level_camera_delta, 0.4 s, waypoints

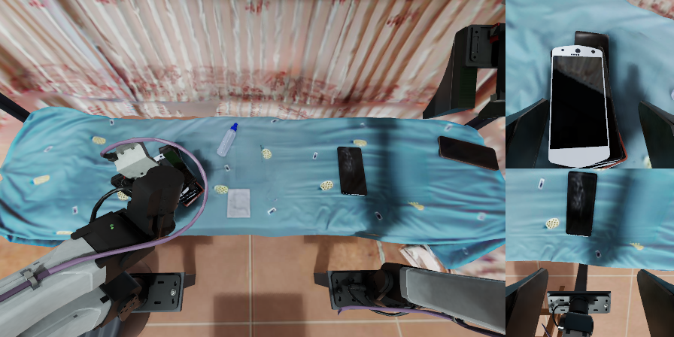R 331 257 225, -1 88 47, 100 2 -1, 87. L -221 472 212, -35 38 86, 89 -16 43, 87. Camera 563, 0 91 42, 100 0 0

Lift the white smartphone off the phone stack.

L494548493486496516500
